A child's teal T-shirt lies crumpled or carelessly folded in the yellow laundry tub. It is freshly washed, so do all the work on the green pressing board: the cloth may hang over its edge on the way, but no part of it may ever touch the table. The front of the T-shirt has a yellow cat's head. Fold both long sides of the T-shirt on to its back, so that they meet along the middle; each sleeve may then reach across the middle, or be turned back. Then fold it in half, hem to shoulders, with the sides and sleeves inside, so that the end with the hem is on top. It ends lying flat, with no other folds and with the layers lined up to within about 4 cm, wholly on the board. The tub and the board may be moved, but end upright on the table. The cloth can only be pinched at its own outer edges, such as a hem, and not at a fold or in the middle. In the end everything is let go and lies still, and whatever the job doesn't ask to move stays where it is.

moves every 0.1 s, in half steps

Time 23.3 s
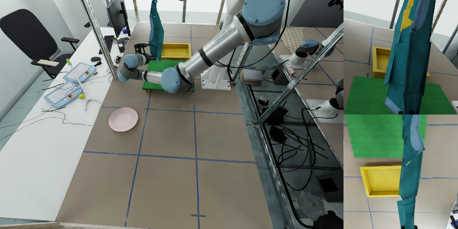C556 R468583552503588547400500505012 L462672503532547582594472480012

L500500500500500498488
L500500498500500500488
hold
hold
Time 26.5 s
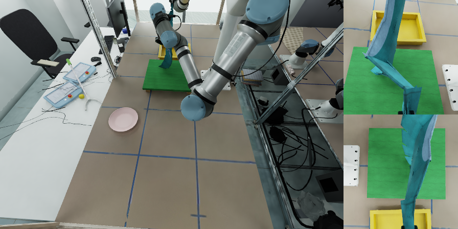C556 R498608570500600494400501505012 L492640491513584553599489493012

R596550539465502495490 L616420451465500509490
R600546537467502491490 L614430457468500505490
R603540530473502489490 L617442465474502499490
R607536526474502484490 L618452471477502494490
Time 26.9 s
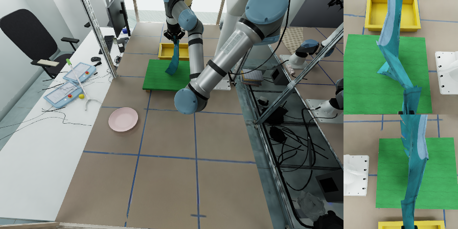C556 R511615575503597478400505505012 L507630485509592538600492495012

R612528519480502480490 L620460474481502488490
R616524513482500476490 L622468478484502483490
R619516509487500471490 L627476482488502477490
R623512504491500469490 L631484485491500473490
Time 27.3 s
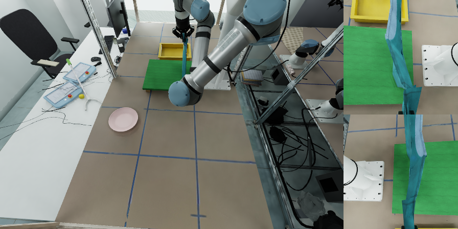C556 R525618577512595470401514505012 L521626482516594532599485495012

R621508500493502467490 L632490489495500468490
R618504497495500466490 L628494492497500468490
R610502495497500468490 L620496495497500468490
R602500494497500470490 L612498495497502470490
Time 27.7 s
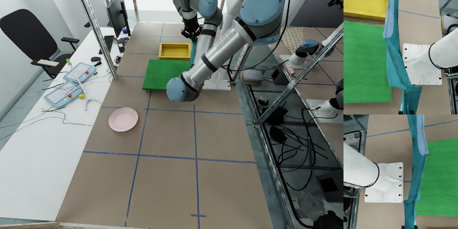C556 R539619577525591468404528505012 L536625481528591530596472496012

R592498495498500474490 L598498497500502474490
R582498496498500478490 L588498498500502476490
R568498497498500482490 L574498497500500480490
R558498496498498484490 L564498498500500482490
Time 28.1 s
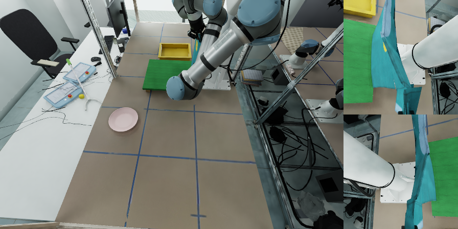C556 R548619576533588467407537505012 L546624480536589529593464496012

R544498498499498488490 L550500499499500486490
R536498497499498490490 L538500500499500490490
R524498498499500494490 L526500500499500494490
R516498498 L516500500
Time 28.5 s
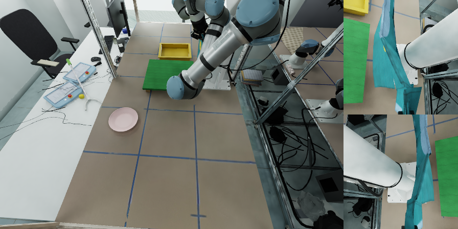C556 R553619576538587467409542505012 L551624480541587529591459496012

R508500499 L510500501
R504500500 L506500501
L506500499
L504500500
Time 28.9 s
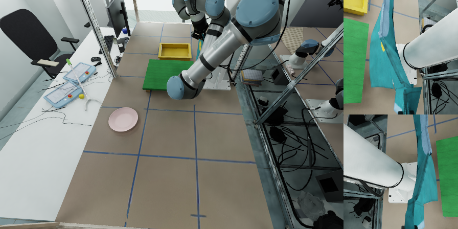C556 R554619576538586467409542505012 L552624480541586529591458496012

hold
hold
hold
hold
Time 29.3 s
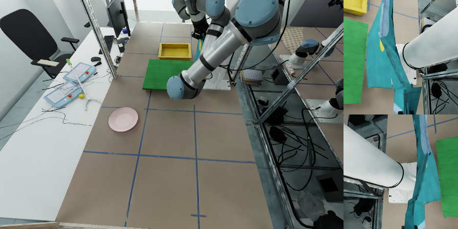C556 R554619576538586467409542505012 L552624480541586529591458496012

hold
hold
hold
hold
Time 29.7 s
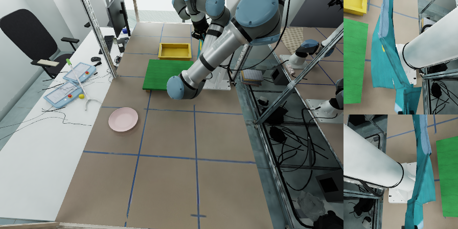C556 R554619576538586467409542505012 L552624480541586529591458496012

hold
hold
hold
hold
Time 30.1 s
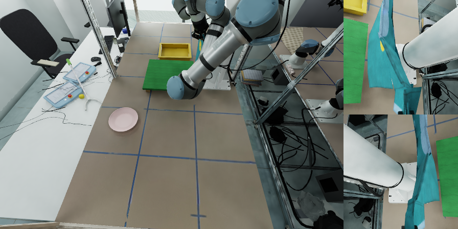C556 R554619576538586467409542505012 L552624480541586529591458496012

hold
hold
hold
hold
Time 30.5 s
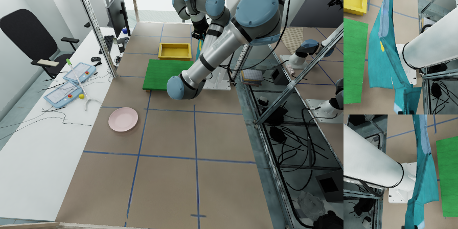C556 R554619576538586467409542505012 L552624480541586529591458496012

hold
hold
hold
hold
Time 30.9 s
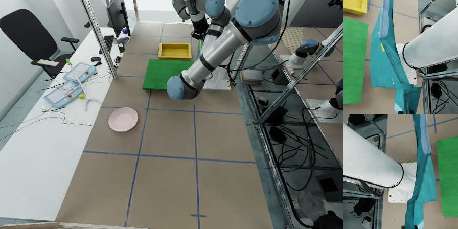C556 R554619576538586467409542505012 L552624480541586529591458496012

hold
hold
hold
hold
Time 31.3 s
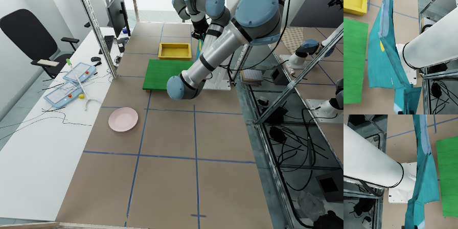C556 R554619576538586467409542505012 L552624480541586529591458496012

hold
hold
hold
hold
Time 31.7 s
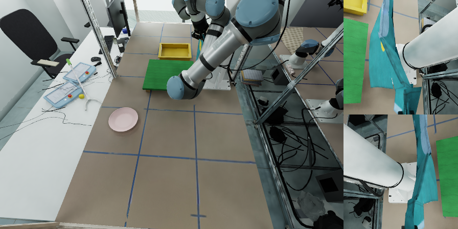C556 R554619576538586467409542505012 L552624480541586529591458496012

hold
hold
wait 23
R498506500 L498506500
R496512500 L496512500
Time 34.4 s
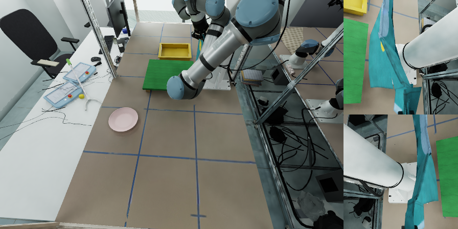C556 R554619576538586467409542505012 L552624480541586529591458496012

R486526499 L486528501
R476540502 L474540502
R452556503 L450556503
R430568505 L430566503
